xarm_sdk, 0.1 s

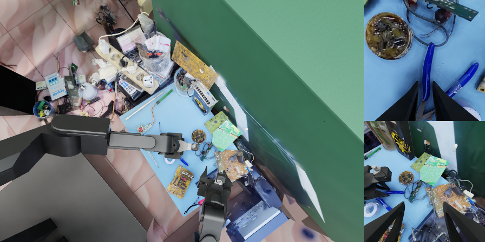R 555 -229 148, 62 44 -64, 58 -81 0, 61. L 527 -76 13, 25 -25 -94, -73 -68 -1, 22. Camera 505 -105 933, 11 12 -99, 74 -67 0
right.set_servo_cartesian([554.9, -228.8, 148.2, 179.8, -49.9, 35.6])
right.set_gripper_position(521)
left.set_servo_cartesian([527.0, -76.1, 13.4, -179.2, -20.4, -47.1])
left.set_gripper_position(186)

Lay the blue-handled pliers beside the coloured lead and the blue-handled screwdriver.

right.set_servo_cartesian([554.9, -228.7, 148.1, 179.9, -49.9, 35.6])
right.set_gripper_position(519)
left.set_servo_cartesian([521.9, -75.8, 7.7, -179.8, -20.3, -47.1])
left.set_gripper_position(0)
